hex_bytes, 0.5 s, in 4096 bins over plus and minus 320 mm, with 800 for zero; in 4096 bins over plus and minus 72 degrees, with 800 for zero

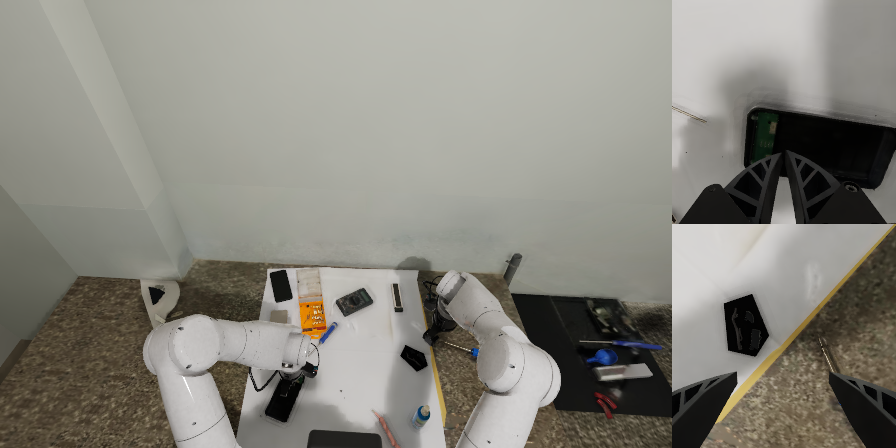R 352 1045 528, 0 100 1, 75 -1 66, 79. L -123 1129 420, -7 100 5, -20 4 -98, 13. Camera 1179, 1 71 70, 100 -2 0

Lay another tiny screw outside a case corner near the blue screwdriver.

80080080080080080000CB5F7987F47D68889CCD89
